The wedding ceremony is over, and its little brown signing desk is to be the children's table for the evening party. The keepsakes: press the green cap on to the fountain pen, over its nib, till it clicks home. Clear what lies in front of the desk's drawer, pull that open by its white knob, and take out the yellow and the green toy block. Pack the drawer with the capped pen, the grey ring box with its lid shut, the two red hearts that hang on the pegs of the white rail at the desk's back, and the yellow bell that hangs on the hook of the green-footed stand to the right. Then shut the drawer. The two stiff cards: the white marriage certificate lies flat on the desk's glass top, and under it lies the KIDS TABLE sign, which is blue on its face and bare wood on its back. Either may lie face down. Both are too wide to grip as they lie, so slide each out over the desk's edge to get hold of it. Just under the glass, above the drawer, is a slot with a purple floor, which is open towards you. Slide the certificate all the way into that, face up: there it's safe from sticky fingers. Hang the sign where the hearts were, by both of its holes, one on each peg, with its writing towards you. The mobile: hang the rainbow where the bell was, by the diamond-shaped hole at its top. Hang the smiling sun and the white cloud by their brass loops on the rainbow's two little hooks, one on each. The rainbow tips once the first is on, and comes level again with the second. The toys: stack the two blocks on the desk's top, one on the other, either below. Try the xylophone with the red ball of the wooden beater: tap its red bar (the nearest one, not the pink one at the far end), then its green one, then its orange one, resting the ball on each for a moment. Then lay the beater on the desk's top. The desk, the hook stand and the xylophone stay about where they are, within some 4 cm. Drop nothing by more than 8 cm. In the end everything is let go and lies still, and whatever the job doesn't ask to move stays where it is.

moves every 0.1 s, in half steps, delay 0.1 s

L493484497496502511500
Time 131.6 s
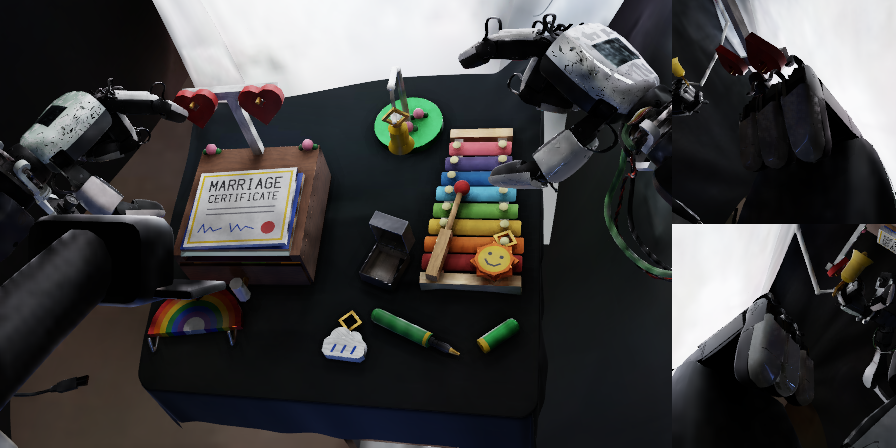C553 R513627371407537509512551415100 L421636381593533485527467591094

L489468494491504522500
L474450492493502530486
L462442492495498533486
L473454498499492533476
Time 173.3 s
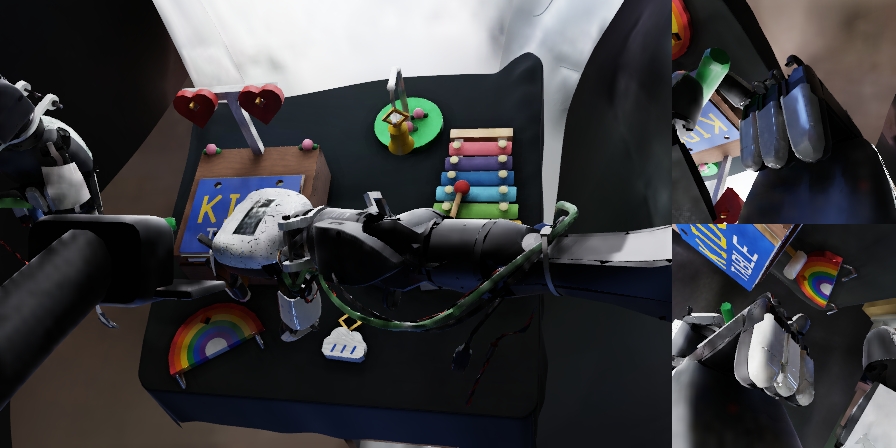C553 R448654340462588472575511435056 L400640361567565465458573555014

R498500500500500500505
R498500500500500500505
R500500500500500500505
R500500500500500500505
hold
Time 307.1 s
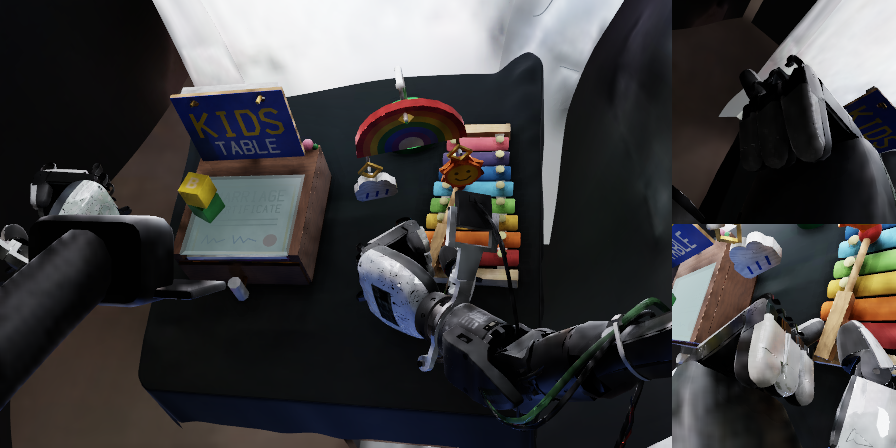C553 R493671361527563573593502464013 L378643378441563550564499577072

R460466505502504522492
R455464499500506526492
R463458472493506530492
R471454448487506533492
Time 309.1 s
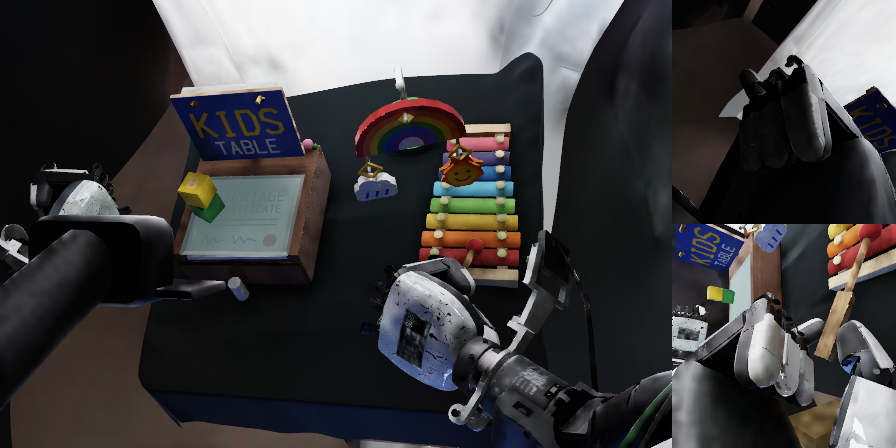C553 R496660337503582558584529454013 L378643378441563550564499577072

hold
R500510502502502502492
R500520502
R498528500502502500492
R496532499
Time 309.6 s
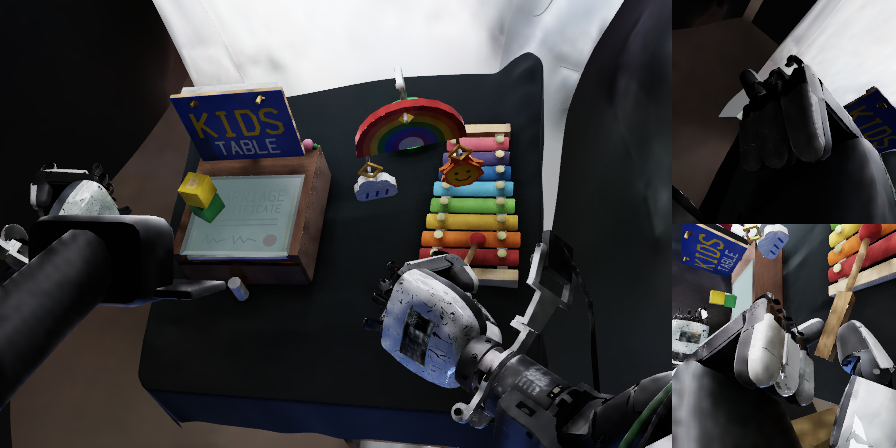C553 R496660339504580560584530454013 L378643378441563550564499577072

R493520497
R495510497
R498504498
R498504498
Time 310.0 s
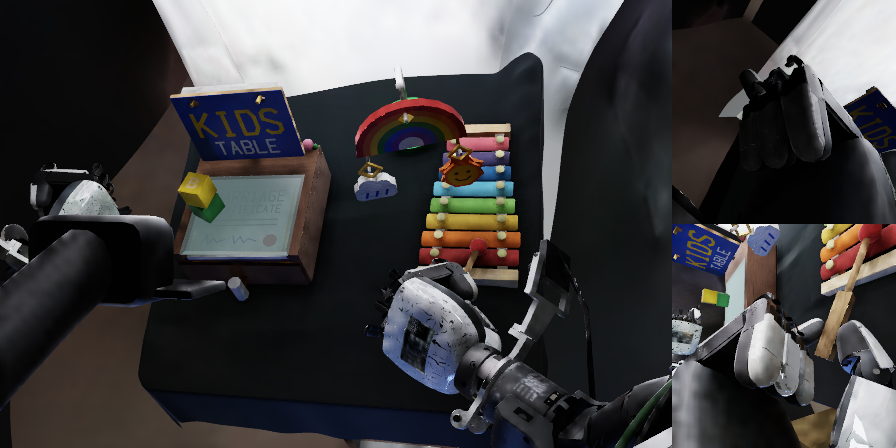C553 R496663339505580560584530454013 L378643378441563550564499577072

R498504498
R498502498
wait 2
R497506496
R497508494
R499508496
R499506496
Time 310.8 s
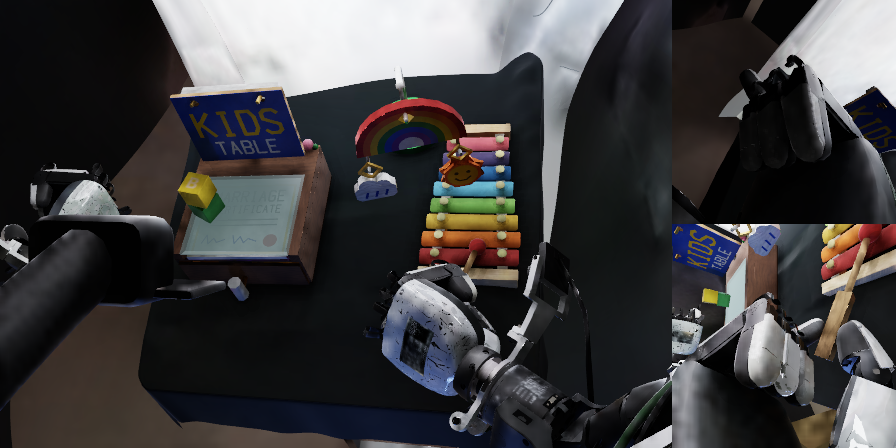C553 R496664339505579561583531454013 L378643378441563550564499577072

R499504496
R499504496
R499504496
R499504496
R500504498
R500504498
R500504498
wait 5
R503482506500502502492
R504462512500504502492
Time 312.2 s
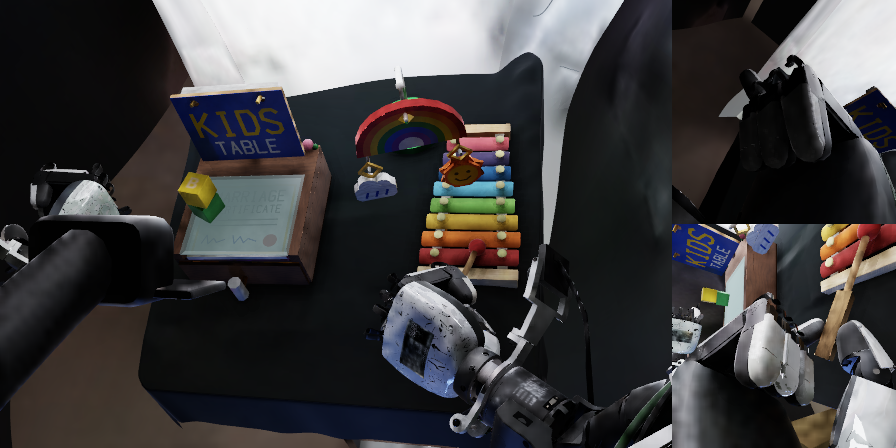C553 R496664338504579561583531454013 L378643378441563550564499577072

R511468543
R517480568
R519486576508502499492
R522492571508502497492
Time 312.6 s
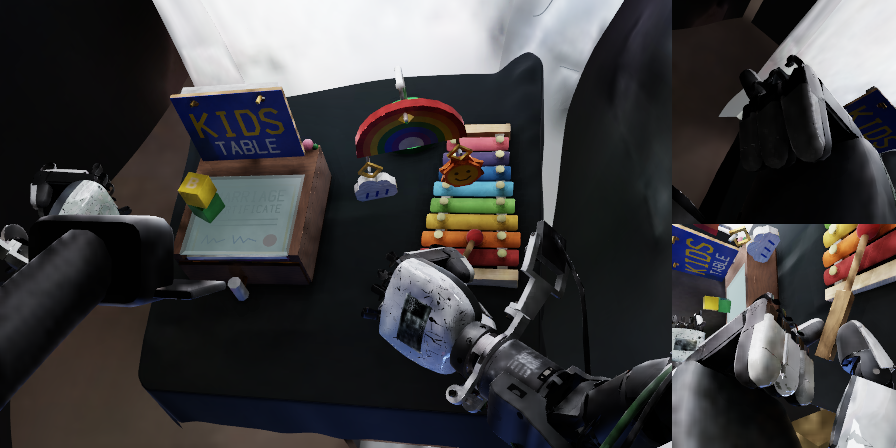C553 R496663344503582557582530452013 L378643378441563550564499577072

R515500556508500497492
R511506545508500497492
R505516530506500499492
R499520518
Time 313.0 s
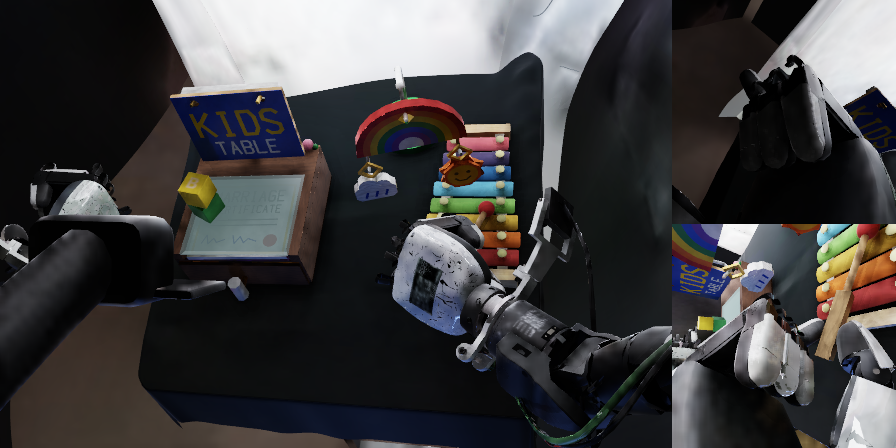C553 R499665353505581558583529452013 L378643378441563550564499577072

R500512512
R502502510
R503496506
R503494506
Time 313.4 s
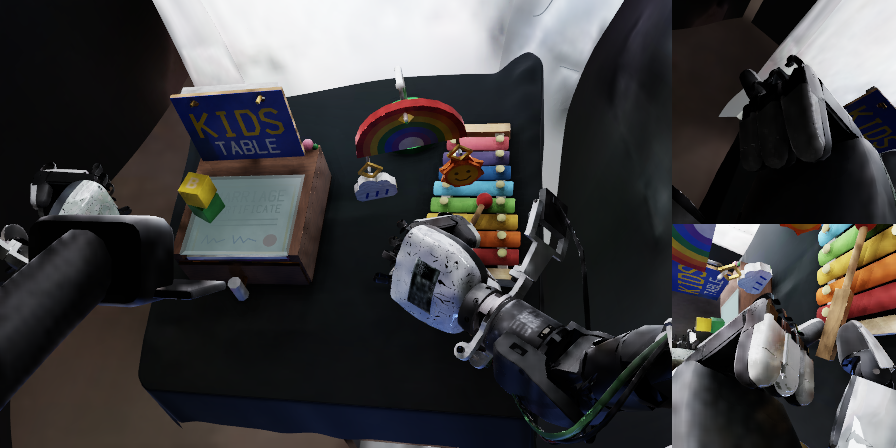C553 R499666354505580559583530453013 L378643378441563550564499577072

R503494506
R503494506
R503496506
R503496504
R502496502
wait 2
R498482498498500502492
R497468496494500503492
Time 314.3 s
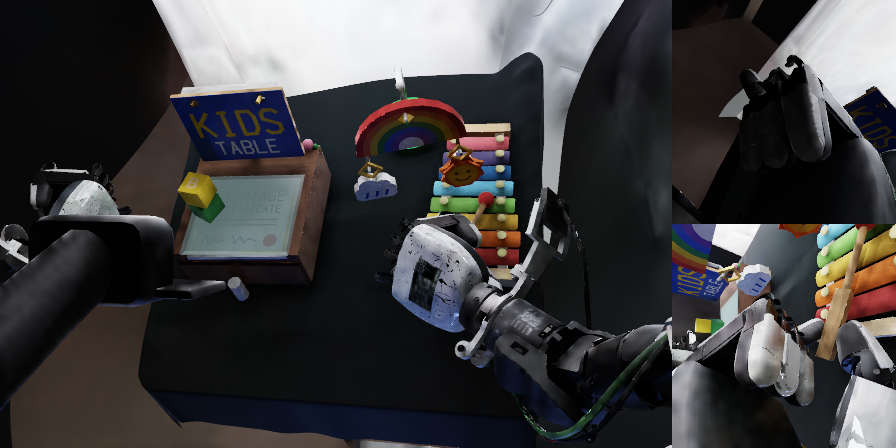C553 R499666355505580559582530452013 L378643378441563550564499577072

R499466472490496504492
R496466450491490506492
R497486446494492501492
R500506451
